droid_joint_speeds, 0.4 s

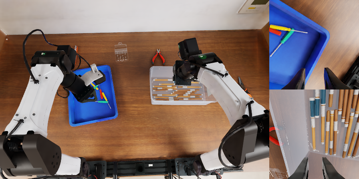R joints 11 100 80 -52 0 103, 384 -176 138, 29 5 -96, -96 5 -28, 18. L joints -1 96 87 -86 20 50, 279 188 181, -12 -35 -93, -74 -59 32, 24. Camera 67 30 794, 37 -2 -93, -3 -100 1

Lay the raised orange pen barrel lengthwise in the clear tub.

[0.00, 0.00, 0.00, 0.01, 0.00, -0.01, 0.81, 0.00, 0.00, 0.00, 0.00, 0.00, 0.00, 0.74]
